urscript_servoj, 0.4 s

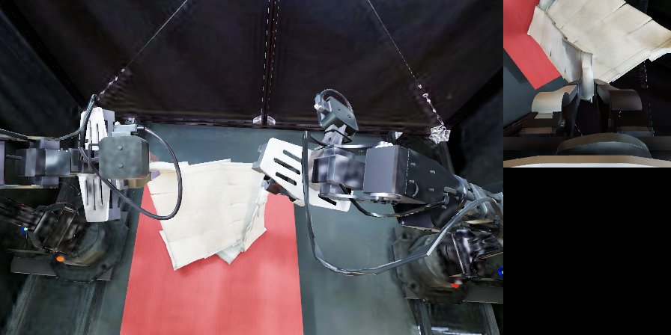R joints 3 9 -42 -19 94 102, 38 -4 413, 30 46 -84, 16 84 52, 12. L joints -10 -27 0 28 90 -7, 54 190 414, 39 -49 -78, 92 15 37, 11. Camera -154 21 848, 45 1 -89, 6 -100 1
servoj([0.0535, 0.1530, -0.7308, -0.3311, 1.6357, 1.7852]) # right
rq_move(206) # right
servoj([-0.1753, -0.4788, -0.0065, 0.4894, 1.5643, -0.1165]) # left
rq_move(207) # left

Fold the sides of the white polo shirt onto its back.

servoj([-0.0191, 0.1077, -0.9001, -0.2338, 1.6783, 1.4109]) # right
rq_move(255) # right
servoj([-0.1051, -0.4077, -0.2913, 0.4843, 1.6615, 0.0971]) # left
rq_move(255) # left
